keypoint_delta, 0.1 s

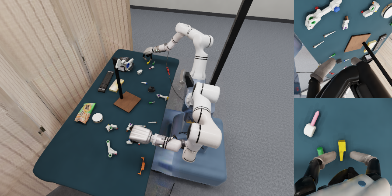R 6 1008 1354, 0 100 0, -90 0 43, 27, tips 14 94 120, 4 121 150, -8 77 94, -25 82 78, -43 76 77. L -62 825 437, -15 73 67, -88 -41 25, 28, tips 19 95 117, 44 119 142, 34 76 79, 51 74 70, 61 81 51. Camera 1053, 0 76 64, 100 0 0

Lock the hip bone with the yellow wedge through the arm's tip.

R500506500506499498493499504t500500499i500499500 L500500500495497501506503498t500500500i500499500
